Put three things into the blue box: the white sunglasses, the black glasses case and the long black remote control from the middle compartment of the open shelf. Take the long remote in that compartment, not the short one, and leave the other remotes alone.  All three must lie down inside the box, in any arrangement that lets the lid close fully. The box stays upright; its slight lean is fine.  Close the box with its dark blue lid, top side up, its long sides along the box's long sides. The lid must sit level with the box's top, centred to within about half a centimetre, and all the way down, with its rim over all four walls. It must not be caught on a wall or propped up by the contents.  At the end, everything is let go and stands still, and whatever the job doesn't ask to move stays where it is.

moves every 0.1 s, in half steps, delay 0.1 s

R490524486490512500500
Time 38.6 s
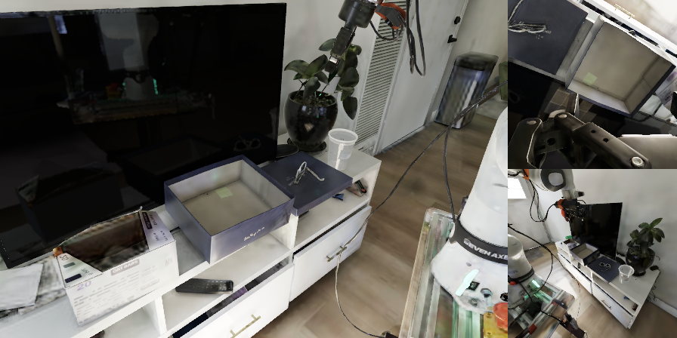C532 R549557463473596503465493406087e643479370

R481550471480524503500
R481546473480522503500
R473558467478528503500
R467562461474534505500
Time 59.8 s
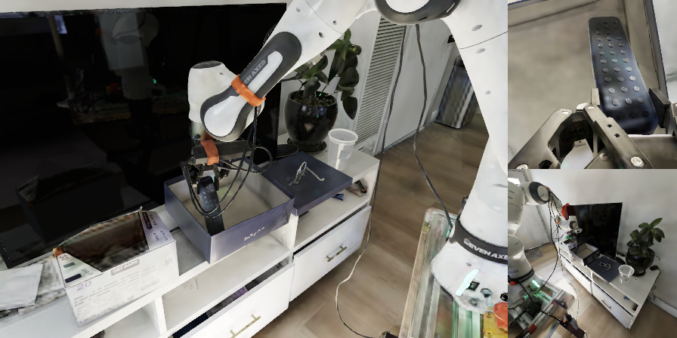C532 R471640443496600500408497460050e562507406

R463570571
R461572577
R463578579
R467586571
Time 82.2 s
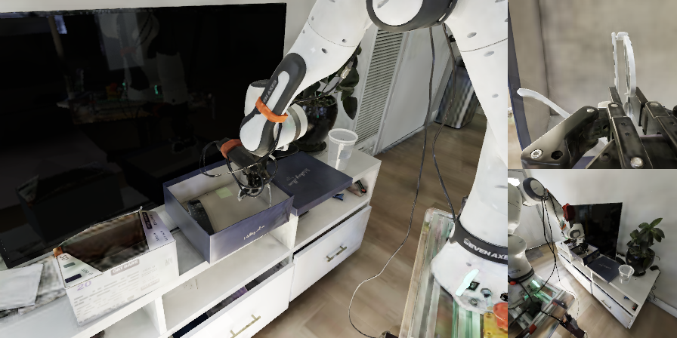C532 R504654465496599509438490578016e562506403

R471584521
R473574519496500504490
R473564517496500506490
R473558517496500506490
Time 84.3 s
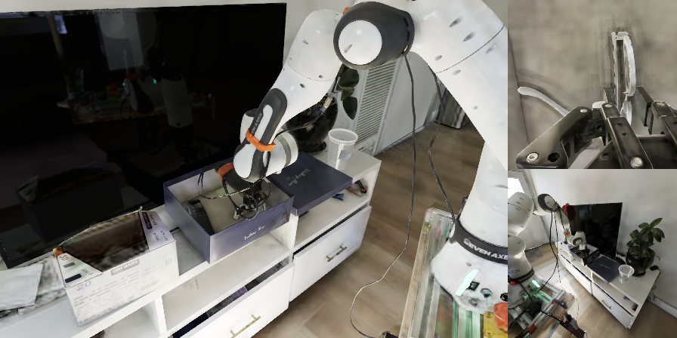C532 R501672468495599510439489578034e554521409

R488520504496500504509
R492516504
R496508502
R496502500
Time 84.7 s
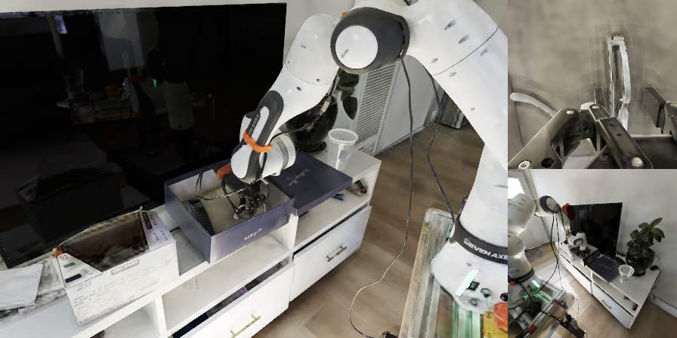C532 R500675469494599508439490578043e554523411

hold
hold
hold
hold
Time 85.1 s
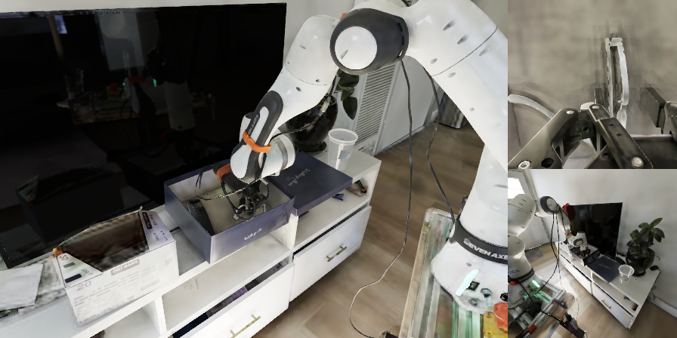C532 R500675469493599508439490578043e554523411

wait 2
R504468498
R506438496
R510390492
R517352483
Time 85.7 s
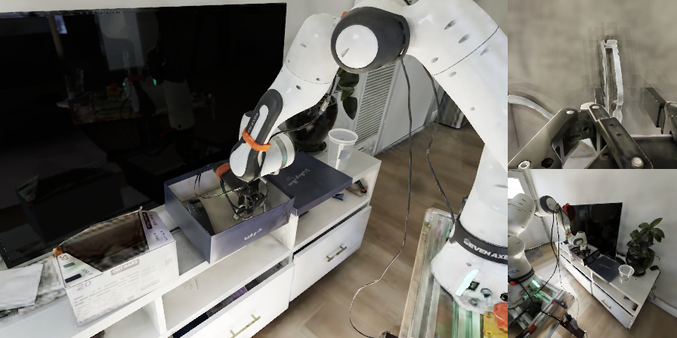C532 R498671470492599509439488578043e555519409

R529330477
R533368471496500496500
R543370470496502496500
R560390490496502500540
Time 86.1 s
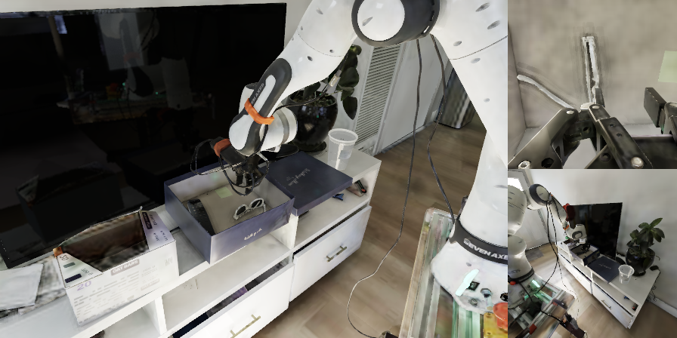C532 R497650470490599509439486578043e561507405

R572396511498504504540
R583418533498504508539
R588440547496504512530
R586458553497506516521
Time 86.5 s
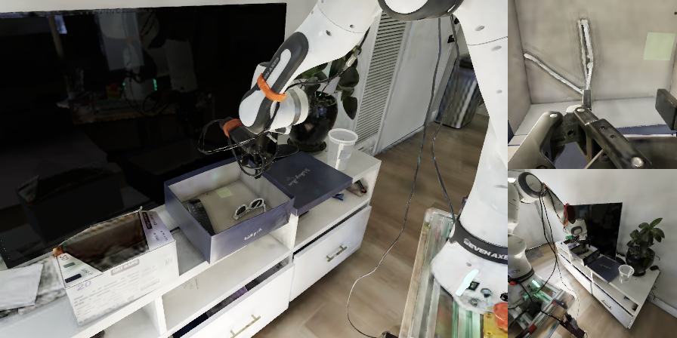C532 R505639476486598510442484580073e569499405

R578470555499506520512
R570476556501504522500
R566478556501504522500
R549480538501504516500
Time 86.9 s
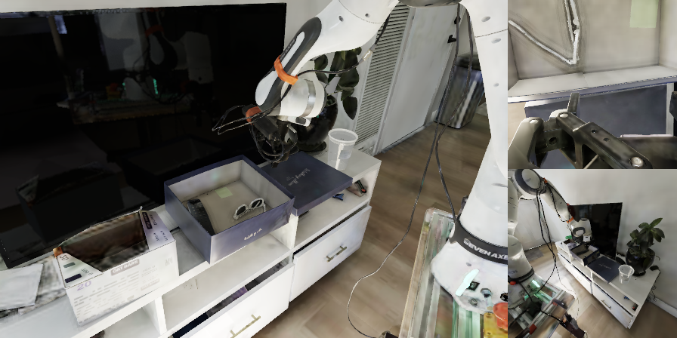C532 R516636488475596510446478581085e577497411

R547478540501504516500
R546476544503504518500
R550476554503504520500
R544478544503502516500
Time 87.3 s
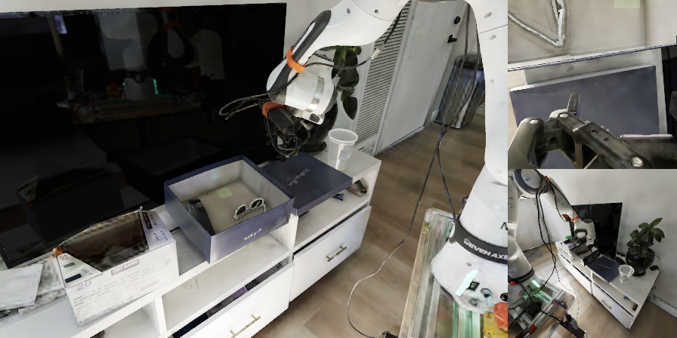C532 R523635496467594512451472582085e583496417

R546478552501504516500
R542478555501504518500
R544478560499504520500
R534484547499502518500
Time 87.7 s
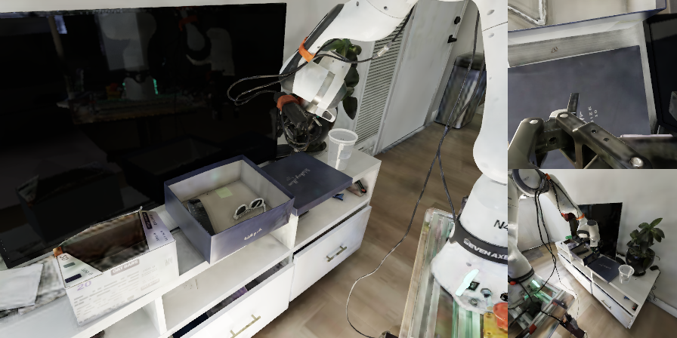C532 R531633506460590515455467583085e590496422

R536488553499502518500
R536490557499502520500
R540492565497504522500
R532496553497502518500
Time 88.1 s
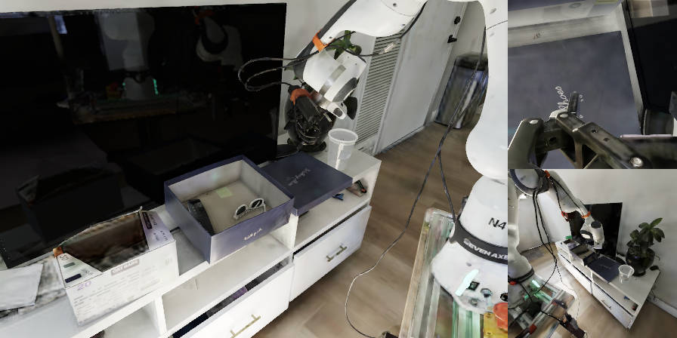C532 R538630515452586517461462584085e595497426

R530502561497502518500
R526508565499502518500
R522512565499502518500
R517524573499502516500
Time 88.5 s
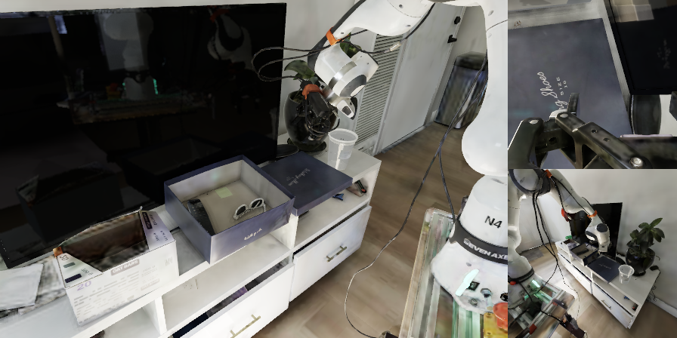C532 R544630524445582518465458584085e600500431

R511534582497502516500
R502534566496502512500
R488546566496502508500
R476558565498500506500
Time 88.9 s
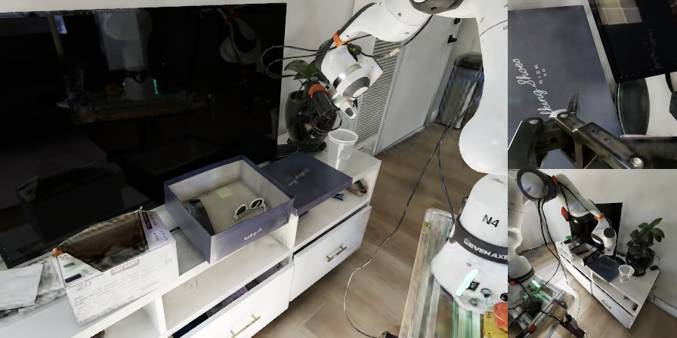C532 R547633535441579519469456585085e602507437

R472554557
R468564559
R468566557
R468564555
